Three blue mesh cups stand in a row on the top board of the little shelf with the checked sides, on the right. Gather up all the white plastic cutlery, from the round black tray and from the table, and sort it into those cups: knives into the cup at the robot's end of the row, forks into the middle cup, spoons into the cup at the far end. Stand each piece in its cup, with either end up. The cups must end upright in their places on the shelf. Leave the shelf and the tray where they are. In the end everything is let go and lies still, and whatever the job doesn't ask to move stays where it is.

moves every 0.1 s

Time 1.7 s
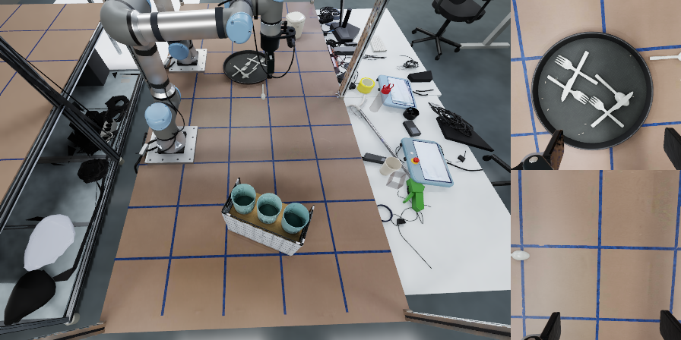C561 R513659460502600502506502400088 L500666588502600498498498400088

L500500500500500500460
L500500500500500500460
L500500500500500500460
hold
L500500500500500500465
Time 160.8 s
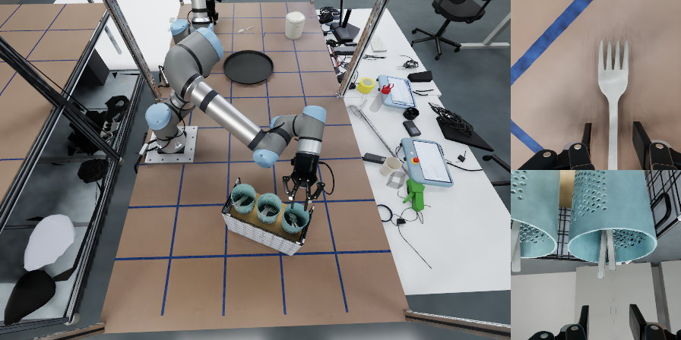C561 R534669306484548414598501482040 L411752735500600500575500434040

L500503499500500500460
hold
L500501499500500500473
L500501499500500500488
L500495499500500500493
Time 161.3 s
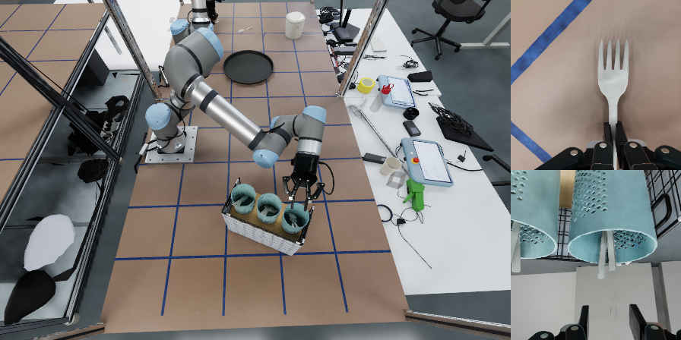C561 R534670306484548414598501482040 L411752735500600500575500434007

L500488499500500500493
L500483499500500500493
L500477500
L500478502
L500483502500519500493
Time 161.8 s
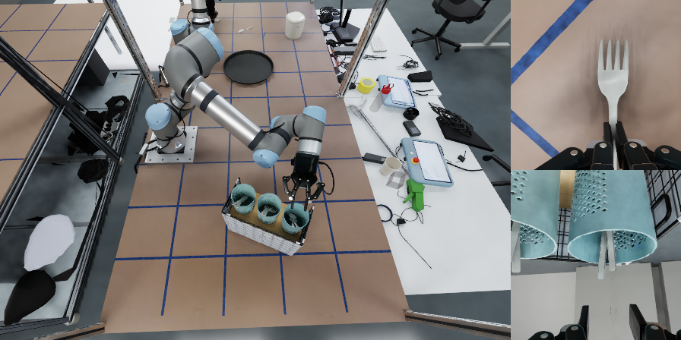C561 R534670306484548414598501482040 L411748735500600500575500434007

L500489502500537500493
L500493502500554500493
L500495501500566500493
L500496501500572500493
L500497501500574500493
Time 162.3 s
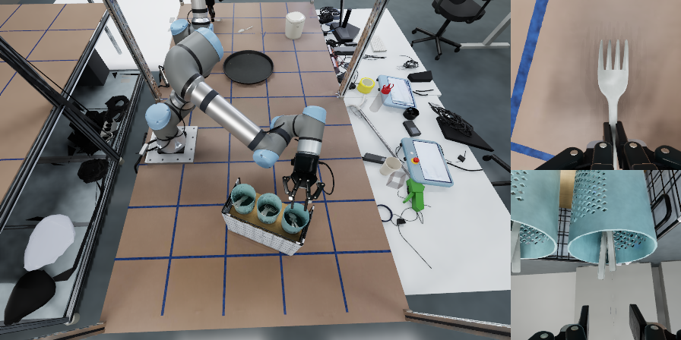C561 R534670306484548414598501482040 L411746735500600499530499405007

L500497501501557500493
L500498501501539500493
L500498501501523500493
L500498501500511500493
L500498501500505500493
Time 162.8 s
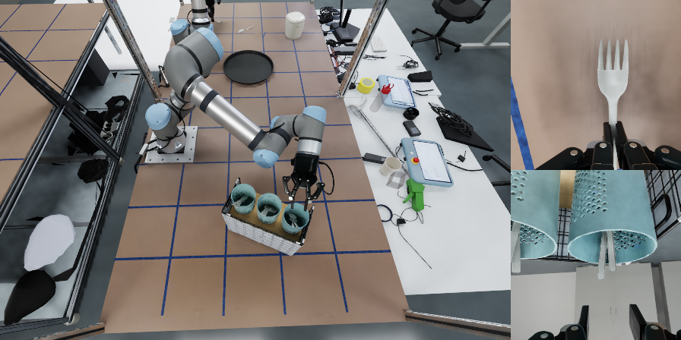C561 R534670306484548414598501482040 L411746735500600500490500400007

L500498501
L500498501
L500498501
hold
hold
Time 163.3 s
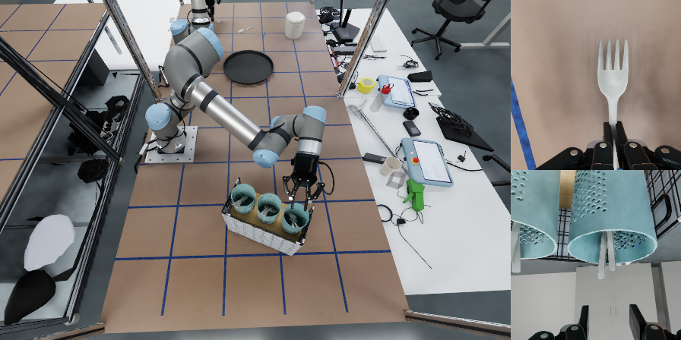C561 R534670306484548414598501482040 L411746735500600500488500401007

hold
hold
hold
L503500500500502499493
L512499499501506499493
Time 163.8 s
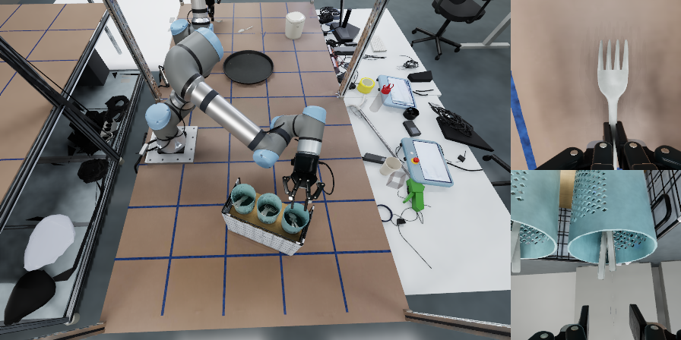C561 R534670306484548414598501482040 L411745735500600500489500401007

L528497497502512498493
L547494495504520497493
L568490490506529496493
L588487483507538495493
L607483474509546494493
